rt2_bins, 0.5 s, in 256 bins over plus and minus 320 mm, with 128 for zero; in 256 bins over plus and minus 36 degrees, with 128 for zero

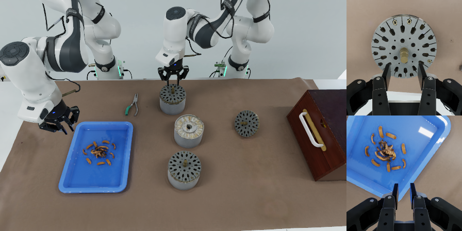R 599 -424 202, -1 0 -100, 50 -86 0, 21. L 317 -22 152, -2 -1 -100, 8 -100 0, 45. Camera 1037 -77 865, -59 5 -80, 5 100 3

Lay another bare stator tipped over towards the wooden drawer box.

0 128 128 128 128 128 128 195 128 128 119 128 128 128 123
